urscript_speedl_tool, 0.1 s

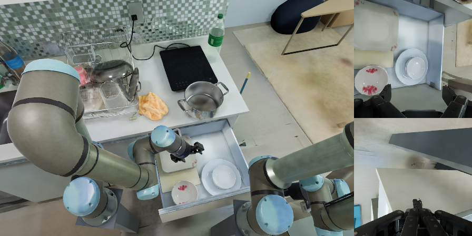R 493 1051 242, -52 84 14, -82 -44 -36, 0. L 94 906 373, 45 88 12, 85 -47 23, 87. Camera 949, 2 84 55, 100 -2 0

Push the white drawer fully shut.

speedl(in_tool([-0.046, -0.006, 0.008, 0.00, 0.00, 0.00]), a=5) # right
rq_move(254) # right
speedl(in_tool([0.000, 0.000, 0.000, 0.00, 0.00, 0.00]), a=5) # left
rq_move(1) # left
